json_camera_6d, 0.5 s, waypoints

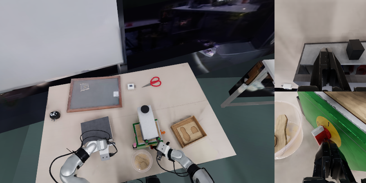R 102 339 986, -73 -5 68, 46 -77 44, 0. L -192 317 1000, -4 26 97, -98 18 -9, 0. Camera 1067, 1 -50 -87
{"right": {"position": [0.102, 0.339, 0.986], "rotation": [-0.507, -0.631, -0.588, 0.458, -0.775, 0.436], "gripper": 0.000}, "left": {"position": [-0.192, 0.317, 1.000], "rotation": [0.196, 0.949, -0.246, -0.980, 0.179, -0.087], "gripper": 0.000}}

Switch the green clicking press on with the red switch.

{"right": {"position": [0.095, 0.349, 0.992], "rotation": [-0.507, -0.635, -0.583, 0.454, -0.771, 0.446], "gripper": 0.000}, "left": {"position": [-0.192, 0.317, 1.000], "rotation": [0.196, 0.949, -0.246, -0.980, 0.179, -0.087], "gripper": 0.000}}
